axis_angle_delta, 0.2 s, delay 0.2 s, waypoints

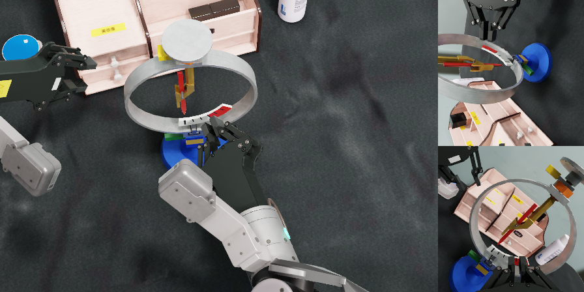R 480 12 135, 98 13 -16, 21 -77 60, 7. L 589 164 134, 35 -71 -61, -33 52 -79, 29. Camera 95 78 860, 44 -8 -89, -19 -98 0

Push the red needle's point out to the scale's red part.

right position: -1.6 -1.8 0.6; rotation: -0.09 0.91 0.41 0.2; gripper: 3.0
left position: -0.3 0.8 0.6; rotation: 0.71 -0.15 -0.69 0.4; gripper: 3.0
